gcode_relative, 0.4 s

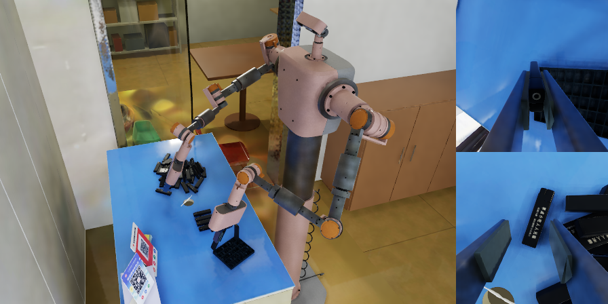R 645 -92 48, 40 -16 -90, -38 -93 0, 37. L 532 313 79, 34 -3 -94, -87 -39 -30, 10. Camera 825 1243 1141, -28 -78 -56, -94 34 0

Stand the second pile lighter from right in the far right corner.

T1 G91 G1 X0.0 Y0.0 Z0.0 A0.0 B0.0 C0.0 S36.6
T2 G91 G1 X-1.0 Y1.5 Z-2.4 A0.0 B0.0 C0.0 S0.0
